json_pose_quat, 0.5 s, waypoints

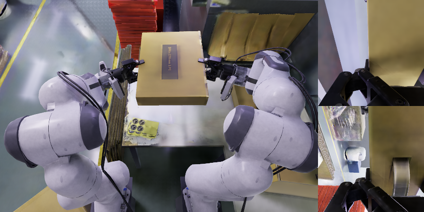R 523 -202 402, 37 92 -7, 2 7 100, 72. L 532 60 382, 36 -93 8, -1 -9 -100, 72. Camera -101 16 1100, 50 -3 -87, -2 -100 2
{"right": {"position": [0.523, -0.202, 0.402], "rotation": [0.134, 0.137, 0.717, 0.670], "gripper": 0.072}, "left": {"position": [0.532, 0.060, 0.382], "rotation": [0.121, -0.139, 0.662, -0.726], "gripper": 0.072}}

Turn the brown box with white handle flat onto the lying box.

{"right": {"position": [0.526, -0.206, 0.387], "rotation": [0.120, 0.130, 0.694, 0.698], "gripper": 0.088}, "left": {"position": [0.529, 0.057, 0.385], "rotation": [0.122, -0.122, 0.694, -0.699], "gripper": 0.032}}
